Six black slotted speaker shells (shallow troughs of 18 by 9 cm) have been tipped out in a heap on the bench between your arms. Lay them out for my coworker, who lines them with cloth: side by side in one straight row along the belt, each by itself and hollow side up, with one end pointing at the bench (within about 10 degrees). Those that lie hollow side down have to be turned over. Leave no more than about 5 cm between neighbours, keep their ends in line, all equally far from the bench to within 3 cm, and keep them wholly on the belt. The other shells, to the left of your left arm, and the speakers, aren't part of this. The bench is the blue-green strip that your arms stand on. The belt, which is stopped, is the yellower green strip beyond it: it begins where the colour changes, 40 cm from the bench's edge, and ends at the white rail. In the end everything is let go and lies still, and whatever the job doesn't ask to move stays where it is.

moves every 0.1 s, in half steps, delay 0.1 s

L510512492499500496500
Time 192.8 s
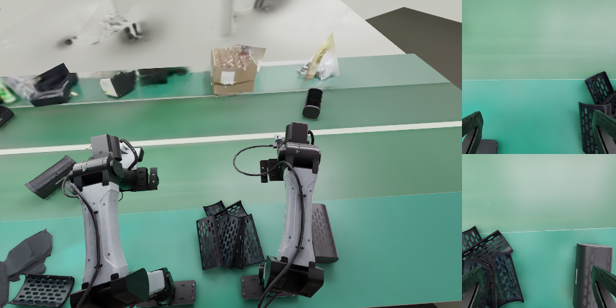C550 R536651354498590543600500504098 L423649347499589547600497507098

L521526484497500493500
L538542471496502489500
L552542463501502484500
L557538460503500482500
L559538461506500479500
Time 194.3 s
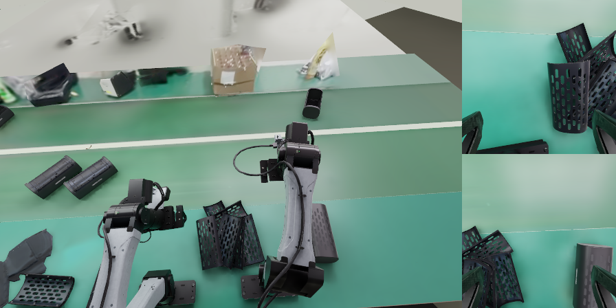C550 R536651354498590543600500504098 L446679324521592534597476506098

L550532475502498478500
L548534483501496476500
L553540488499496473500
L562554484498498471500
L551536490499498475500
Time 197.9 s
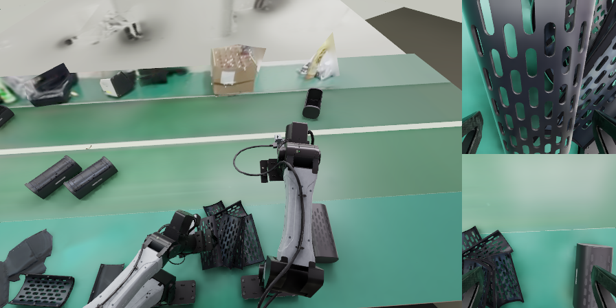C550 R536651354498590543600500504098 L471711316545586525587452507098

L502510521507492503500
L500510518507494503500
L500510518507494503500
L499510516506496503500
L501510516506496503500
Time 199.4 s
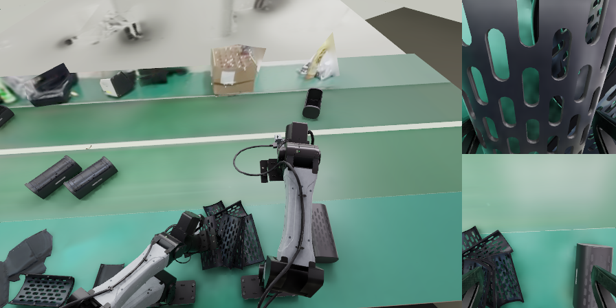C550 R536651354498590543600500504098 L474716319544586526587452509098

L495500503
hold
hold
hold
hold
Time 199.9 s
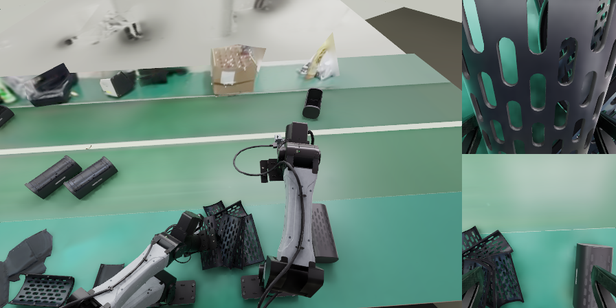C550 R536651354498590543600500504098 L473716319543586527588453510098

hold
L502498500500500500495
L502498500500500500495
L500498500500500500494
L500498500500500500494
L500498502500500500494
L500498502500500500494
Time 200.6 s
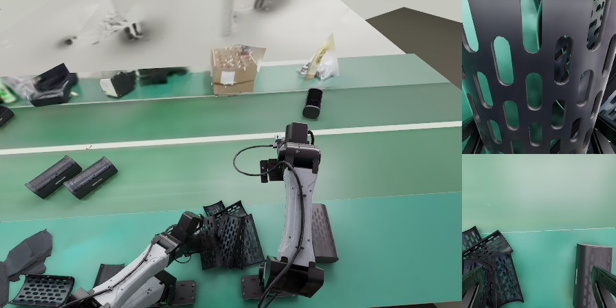C550 R536651354498590543600500504098 L473716319543586527588454509090

L500498500500500500495
L500498502500500500495
R493502503499498506495 L500488502500500498507
R488504508498498510495 L500480502
R472512517497494524494 L502454502502496492500
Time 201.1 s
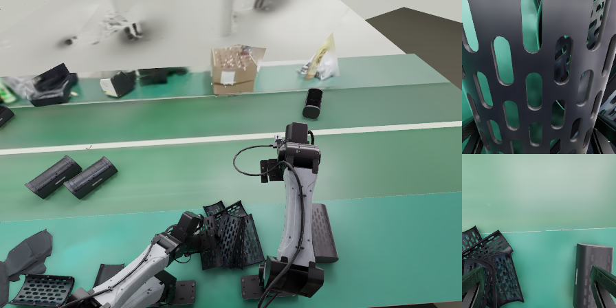C550 R536651354497590543600501504094 L473716319543586527588454509090

R458518526495492536494 L503428505503494484500
R447522532493490546494 L506412511504490470500
R442522538494490552494 L510410510500488459500
R437522541495490556494 L514422513497490451500
R435520540495492558494 L523426519499494445500
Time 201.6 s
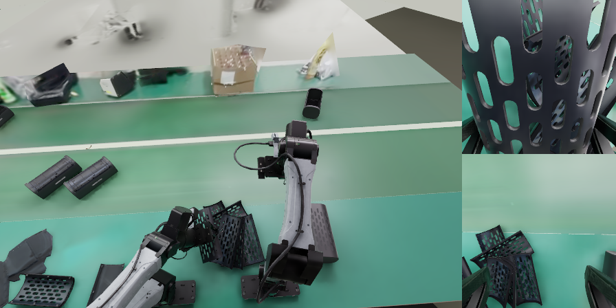C550 R527656359474589537596524510084 L472703323552577536579440514090

R435522540494492560494 L532428533501498441500
R435520542494492560494 L539424548508500436500
R435518540494490562494 L545422570515504434500
R435514540494490562494 L547428583517506434500
R438512537494492560494 L548438589519510436500
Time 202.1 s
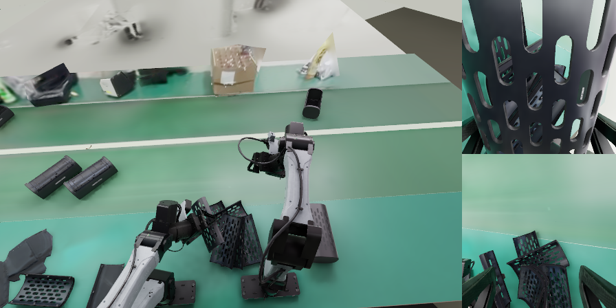C550 R516662367444577530583554514074 L475694333571557541554419520090

R441508533493492556494 L546440590522514439500
R450502525495494548494 L539446573522514449500
R451498521495492546494 L536440574525516454500
R452498517495492546494 L534440576527518454500
R452498517494492544494 L531444579527518456500
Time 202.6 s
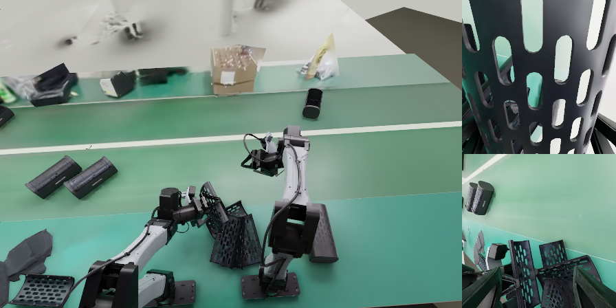C550 R509665372426561526566574515064 L481692348585535540530406518090

R450500515492492543494 L529432583530518459500
R453498511492492543494 L527416581536520464500
R458496508492492539495 L525416572537520468500
R464494507493494535500 L520430555532520474500
R471492504494496529500 L512448531524516482500
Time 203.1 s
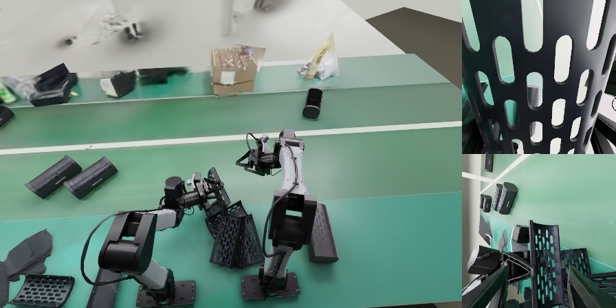C550 R503666375414547522551585515055 L486687363592515537512401509090

R469494502492496529500 L510458522519514485500
R467496504492494529500 L508460520518514489500
R465498503491494527500 L508468522516514491500
R467498504491494527500 L507474518514512491500
R473496501491496523500 L506480513512510492500
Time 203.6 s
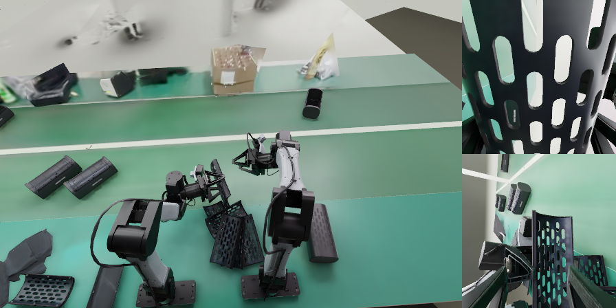C550 R498667376410538519541590516055 L488682368594507533506400502090

R475496501492498521500 L503484507509508494500
R475498501492498519500 L501484504509508496500
R475498501493498517500 L502486502511508498500
R480494500495498513500 L502488502509506498500
R486490497496498511500 L500492502508506500500
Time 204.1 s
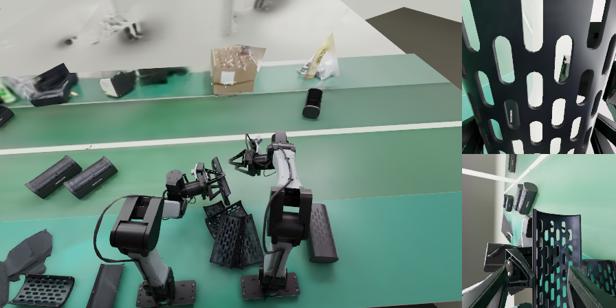C550 R495668377408533518536592514055 L488681368595505532504400501090

R491490496496498511500 L500492502508506500500
R491488494496498511500 L500494502506504499500
R491490492496496511500 L498496502506502499500
R491490492494496509500
R493492493495498507500
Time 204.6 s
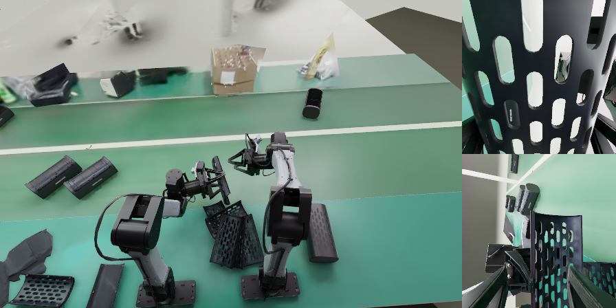C550 R494667377407531518534593515055 L488680368596503529504400498090

R495496495495498505500
R497498495
R499500496
hold
hold
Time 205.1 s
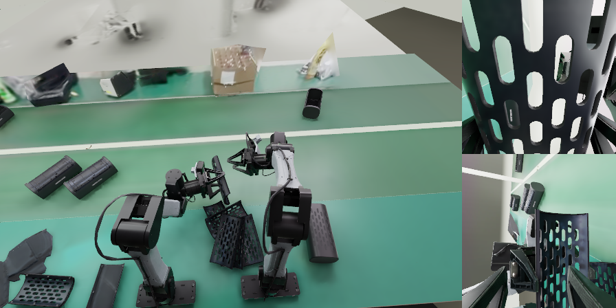C550 R494666376406529517531594514055 L488680368596503529504400497090

hold
hold
hold
hold
hold
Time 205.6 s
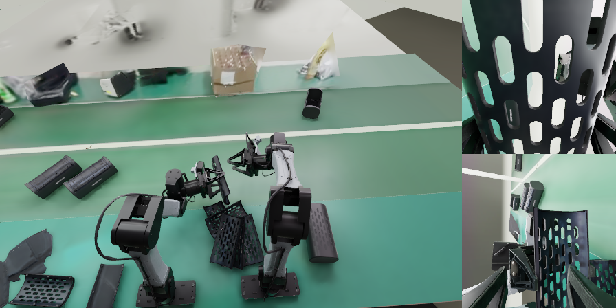C550 R493667376406529516531594512055 L488680368596503529504400497090

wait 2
R489502506504500499500
R478506510506498499500
R461512511
R455518512
R459520510504502501500
R471508513506504499500
R481498515511506498500
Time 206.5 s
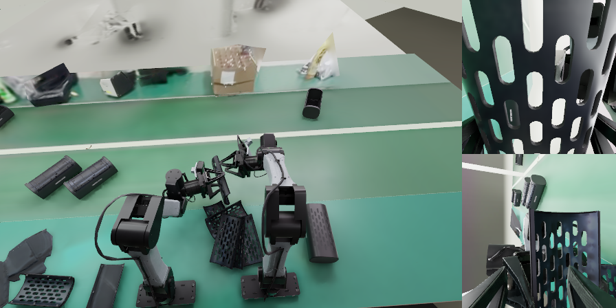C550 R484671377405528512529595511055 L488680368596503529504400497090

R485494513511506498500
R486496509511506498500
R484494507511506496500
R486494508511506496500
R487492504509506496500
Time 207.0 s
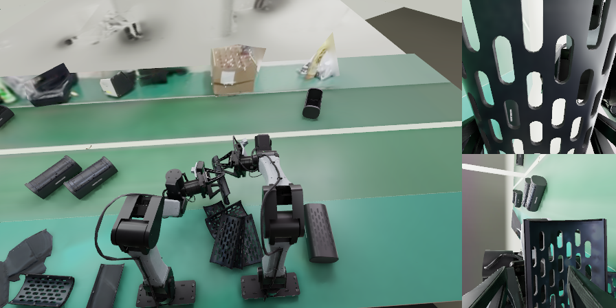C550 R480672378405527512528595510055 L488680368596503529504400497090

R489490502509504498500
R496490501509506498500
R500488502511506498500
R502490500511506496500
R504486501511504496500
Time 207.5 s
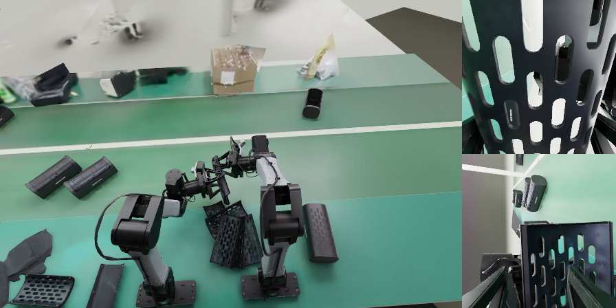C550 R479673378404527512528596509055 L488680368596503529504400497090

R502486500511504496495
R502484500511504496495
R502486500511504496494
R502492500509502498494
R502500500502502498494
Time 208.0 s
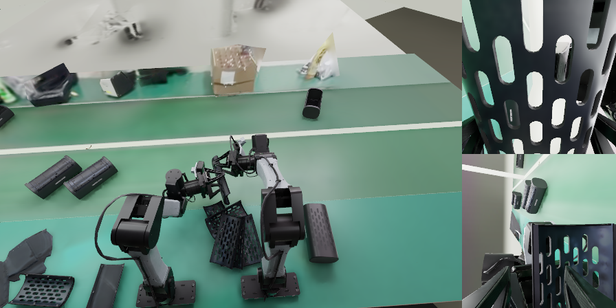C550 R479670378405528515530594514047 L488680368596503529504400497090

R502506500500500500494
R502506500498500500494
R500502500500500500494
R500502500500500500494
R500502500498500500494
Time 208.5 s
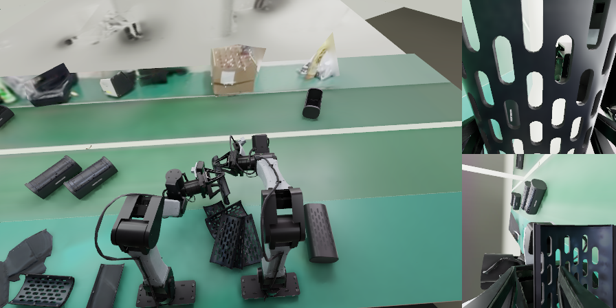C550 R479671378405528515530594514037 L488680368596503529504400497090

R500502500498500500494
R500502500498500500494
R500502500498500500494
R500502500498500500494
R500502500498500500494
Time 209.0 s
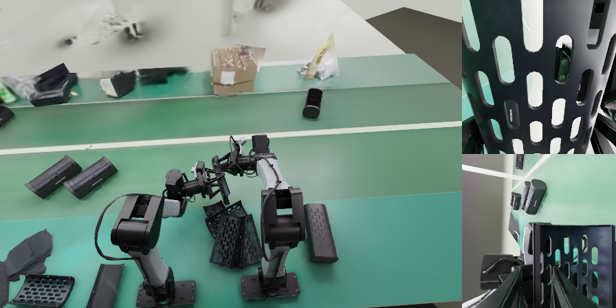C550 R479671378405528515530594514026 L488680368596503529504400497090

R500502500498500500494
R500502500498500500494
R500500500500500502494
R500500500500500502494
R500500500500500500494
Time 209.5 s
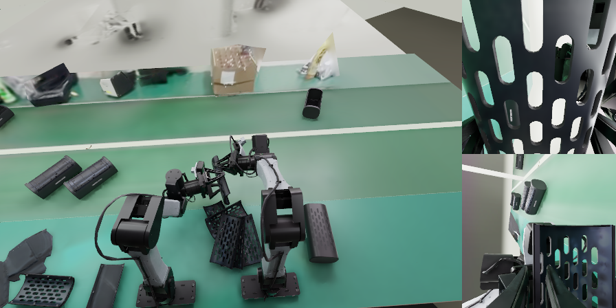C550 R479671378405528515530594514016 L488680368596503529504400497090

R500502500500500500494
R500500500500500500495
R500500500500500500495
R500500500500500502495
R500498500500498502495
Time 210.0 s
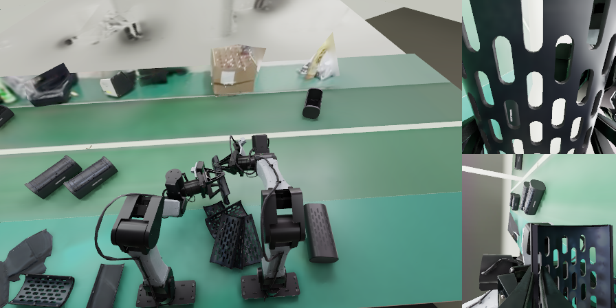C550 R479671378406529516531594513007 L488680368596503529504400497090

R500498500500498502495
R498498500500498502495
R500498500500498502507
hold
hold
hold
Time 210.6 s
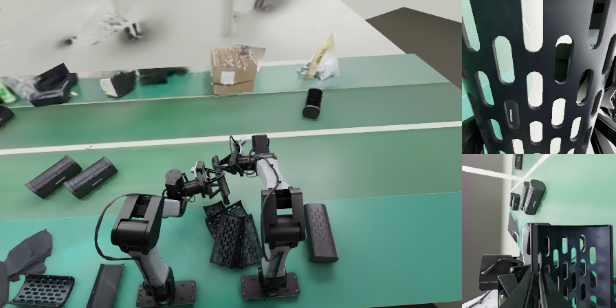C550 R479671378406529516531594514007 L488680368596503529504400497090

L502502498498500500514
L502502498498500500508
L502500498500500500506
L502500500
hold
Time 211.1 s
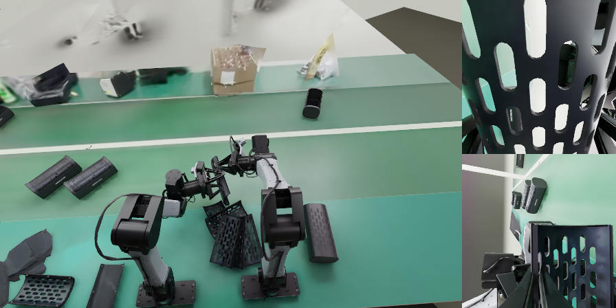C550 R479671378405527514529595513007 L488680368596503529504400497097

hold
L491500496
L481500494
L460496488502496502500
L438490482503490505500
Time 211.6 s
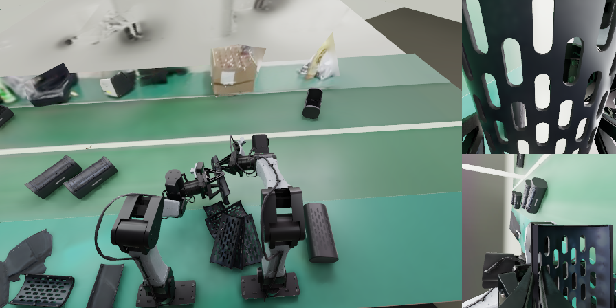C550 R479671378405528514530595513007 L486681368595503531504400498097

R509502504503502496500 L431480478508480512500
R519504508503502493500 L436472475513474519500
R541518520504506478500 L445466477517470528500
R561536530505508466500 L444476483514464533500
R576558537503510454500 L437492488509462538500
